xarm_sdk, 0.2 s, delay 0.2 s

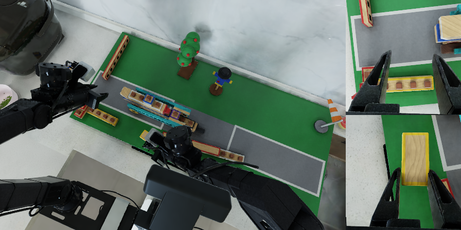R 245 110 102, 16 70 -69, 97 -24 -1, 31. L 334 344 167, 63 -11 -77, -18 -98 -1, 46. Camera 179 19 740, 27 10 -96, 35 -94 0
right.set_servo_cartesian([244.9, 110.0, 101.5, -179.1, -46.2, 75.7])
right.set_gripper_position(259)
left.set_servo_cartesian([334.4, 344.4, 166.7, -179.5, -39.8, -10.5])
left.set_gripper_position(385)

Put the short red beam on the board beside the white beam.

right.set_servo_cartesian([239.5, 57.0, 115.9, -179.9, -45.7, 77.7])
right.set_gripper_position(0)
left.set_servo_cartesian([355.9, 375.6, 138.3, -179.5, -42.5, -7.2])
left.set_gripper_position(378)
